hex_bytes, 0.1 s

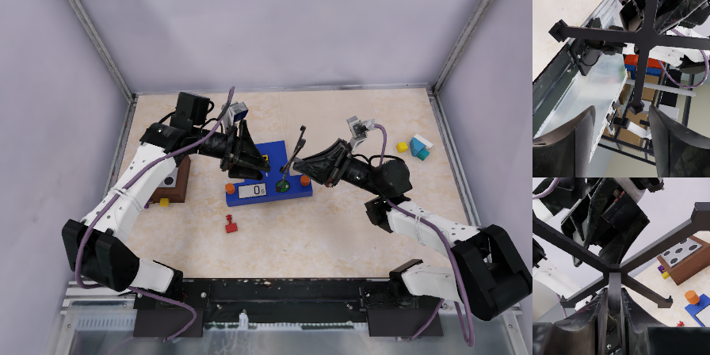R 51 657 405, -90 -28 32, 8 62 78, 10. L -38 650 389, 94 35 -5, 34 -93 -12, 50. Camera 967, -4 87 49, 100 4 0

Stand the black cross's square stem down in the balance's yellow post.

800800800800800800FFF8008088027FF7FE8086E1
